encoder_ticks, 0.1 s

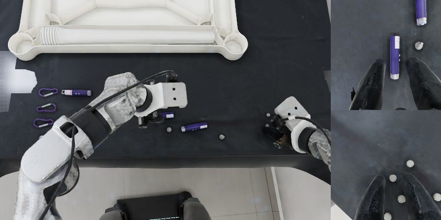R joints -37 -85 55 16 65 8 31, 273 -294 16, 47 33 -82, 57 -82 -1, 19. L joints -93 23 -77 37 -32 36 -54, 327 -32 45, -3 -38 -92, -100 2 2, 26. Camera 149 -8 719, 26 -5 -96, -11 -99 3
1627,1076,2672,2233,2787,2143,2397,19,993,2308,1173,2473,1688,2463,1433,26

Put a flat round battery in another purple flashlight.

1630,1080,2674,2236,2784,2137,2394,19,1006,2287,1165,2503,1699,2441,1439,27
